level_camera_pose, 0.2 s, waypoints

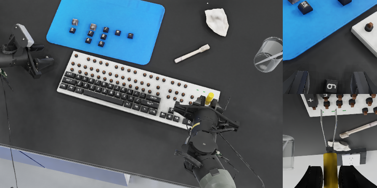R 173 859 313, 24 60 76, -95 -2 31, 13. L -297 959 505, 64 65 41, 55 -2 -83, 38. Camera 990, 0 93 36, 100 0 0
R543715328524560576405498531013 L426740376564565541555498417038

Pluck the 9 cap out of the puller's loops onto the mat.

R543717329523560576404499529000 L424739376554567551569499427038
